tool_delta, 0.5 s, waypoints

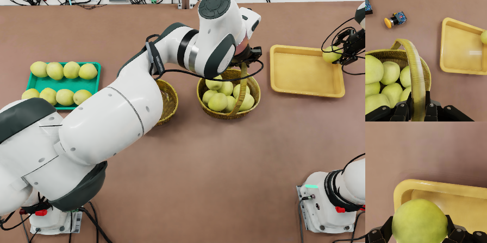R 693 873 656, -22 96 18, -3 17 -98, 79. L 210 665 461, 42 89 19, 91 -42 -3, 21. Camera 938, -1 94 35, 100 1 0

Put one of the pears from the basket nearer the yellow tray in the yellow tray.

R508508523511495499460 L500500500500500500479
